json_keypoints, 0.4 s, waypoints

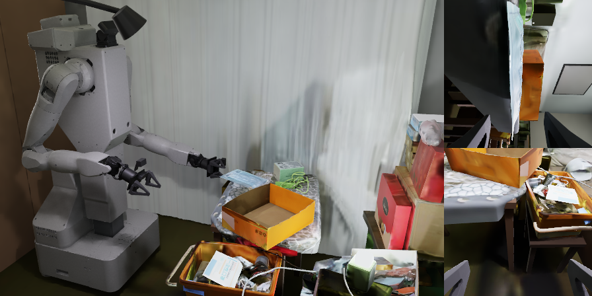R 441 -253 108, 93 -2 -36, -2 -100 2, 89. L 579 231 12, 91 -42 -4, 4 -2 100, 50. Base. Camera 1271 -1640 875, -33 88 -34, 94 35 0
{"right": {"points": [328.9, -250.3, 151.6, 441.7, -198.4, 107.1, 439.9, -307.7, 109.2]}, "left": {"points": [470.1, 282.0, 17.7, 580.1, 230.6, 47.2, 577.5, 232.2, -22.3]}, "base": [0.0, 0.0, 0.000]}

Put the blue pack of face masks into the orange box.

{"right": {"points": [328.9, -250.3, 151.6, 441.7, -198.6, 107.1, 439.9, -307.5, 109.2]}, "left": {"points": [503.4, 267.4, 15.7, 613.5, 216.6, 46.0, 611.2, 217.9, -23.7]}}
